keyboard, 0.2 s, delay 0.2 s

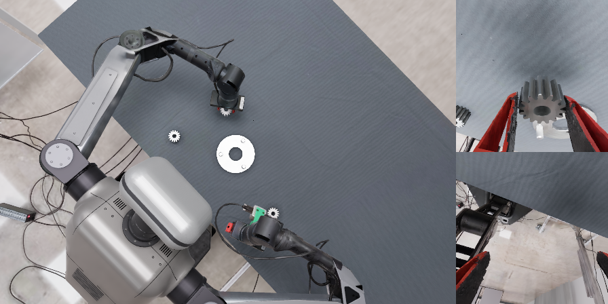R 51 1119 -222, -21 95 -24, 90 9 -42, 99. L 0 1232 196, -5 98 -20, 98 1 -17, 42. Camera 1303, 1 100 4, 100 -1 0

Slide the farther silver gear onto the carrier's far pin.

L> d8 r9 s14 x13
